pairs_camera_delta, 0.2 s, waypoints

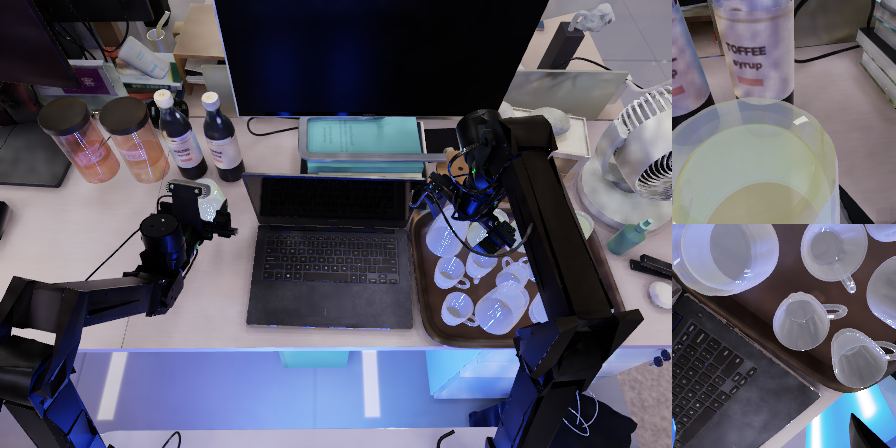R 206 12 766, -5 48 88, 65 68 -34, 82. L -257 -45 897, 16 -65 75, 98 17 -6, 66. Camera 847, 2 -51 -86

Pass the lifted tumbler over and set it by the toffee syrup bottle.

R: position x=+50 y=-18 z=+37 rotation rx=+2.7 ry=-2.0 rz=+1.1 grip=+1 | L: position x=-28 y=-18 z=+48 rotation rx=+0.1 ry=-3.1 rz=-6.2 grip=-42
